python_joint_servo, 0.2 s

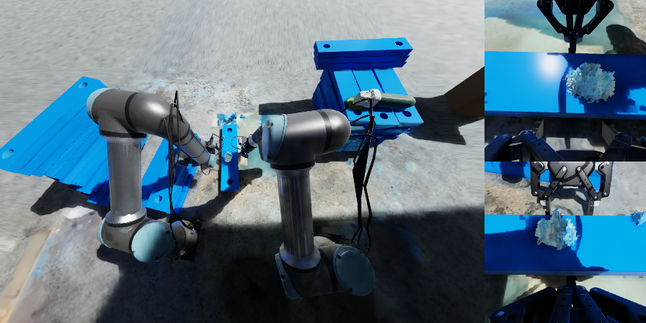R joints 104 -35 101 -159 -60 97, 538 106 23, -7 49 -87, 99 15 0, 0. L joints 83 -37 120 -182 -119 -107, 517 251 10, 7 -49 -87, -99 -15 0, 88. Camera 73 -3 940, 41 9 -91, 11 -99 -5
right.servo_j([1.816, -0.611, 1.758, -2.776, -1.049, 1.690])
right.gripper.move(0.000)
left.servo_j([1.455, -0.641, 2.096, -3.177, -2.075, -1.875])
left.gripper.move(0.088)

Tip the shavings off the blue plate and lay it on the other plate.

right.servo_j([1.821, -0.605, 1.751, -2.774, -1.049, 1.695])
left.servo_j([1.449, -0.640, 2.093, -3.179, -2.075, -1.880])
